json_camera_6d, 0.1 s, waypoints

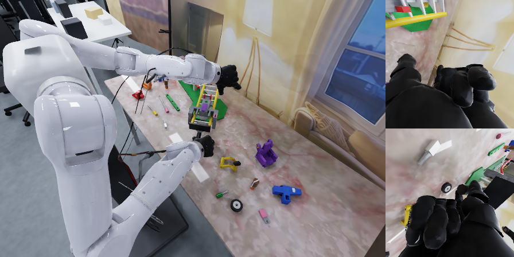R 29 46 850, -31 -47 82, -82 -30 -49, 18, tips -12 -135 178, -11 -167 180, -18 -134 104, -4 -136 98, 14 -135 95. L 161 -191 849, 12 51 85, 91 -39 11, 54, tips -7 119 200, -2 187 189, 1 131 108, 14 131 99, 30 132 94. Camera 773, 0 -66 -75
{"right": {"position": [0.029, 0.046, 0.850], "rotation": [-0.476, 0.829, 0.294, -0.821, -0.300, -0.485], "gripper": 0.018, "thumb": [-0.012, -0.135, 0.178], "index": [-0.011, -0.167, 0.180], "middle": [-0.018, -0.134, 0.104], "ring": [-0.004, -0.136, 0.098], "little": [0.014, -0.135, 0.095]}, "left": {"position": [0.161, -0.191, 0.849], "rotation": [-0.394, -0.767, 0.507, 0.912, -0.395, 0.111], "gripper": 0.054, "thumb": [-0.007, 0.119, 0.200], "index": [-0.002, 0.187, 0.189], "middle": [0.001, 0.131, 0.108], "ring": [0.014, 0.131, 0.099], "little": [0.030, 0.132, 0.094]}}

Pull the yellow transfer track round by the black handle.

{"right": {"position": [-0.022, 0.037, 0.865], "rotation": [-0.521, 0.797, 0.305, -0.797, -0.327, -0.508], "gripper": 0.014, "thumb": [-0.012, -0.134, 0.178], "index": [-0.011, -0.167, 0.180], "middle": [-0.018, -0.134, 0.104], "ring": [-0.004, -0.136, 0.098], "little": [0.014, -0.135, 0.095]}, "left": {"position": [0.161, -0.191, 0.848], "rotation": [-0.397, -0.765, 0.507, 0.912, -0.392, 0.123], "gripper": 0.056, "thumb": [-0.006, 0.120, 0.200], "index": [-0.001, 0.187, 0.188], "middle": [0.001, 0.131, 0.108], "ring": [0.014, 0.131, 0.099], "little": [0.030, 0.132, 0.094]}}
